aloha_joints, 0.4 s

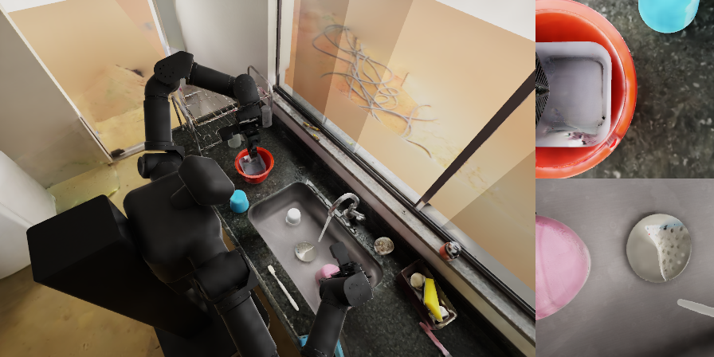R joints 2 -71 4 -119 -5 39 72, 373 -349 88, 8 33 -94, 97 -23 0, 71. L joints 27 139 29 -106 -2 -57 -47, 370 230 266, 1 0 -100, 17 99 0, 0. Camera -12 -460 1181, 33 49 -81, 83 -56 0
[0.478, 2.430, 0.499, -1.843, -0.029, -1.000, -0.814, 0.00, 0.042, -1.236, 0.068, -2.076, -0.091, 0.673, 1.251, 0.75]

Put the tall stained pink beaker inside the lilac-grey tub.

[0.478, 2.430, 0.499, -1.843, -0.029, -1.000, -0.814, 0.00, 0.055, -1.272, 0.000, -2.118, -0.124, 0.711, 1.286, 0.32]
